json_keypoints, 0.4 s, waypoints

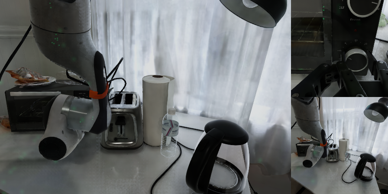R 634 172 71, 87 42 -25, 44 -90 3, 37. Camera 56 -310 440, 90 29 -33, 32 -95 4
{"arm": {"points": [529.1, 121.9, 100.6, 621.1, 198.1, 69.7, 646.4, 146.6, 71.5]}}

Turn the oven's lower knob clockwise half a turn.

{"arm": {"points": [529.4, 122.4, 95.3, 619.6, 207.8, 71.4, 650.4, 134.9, 60.7]}}
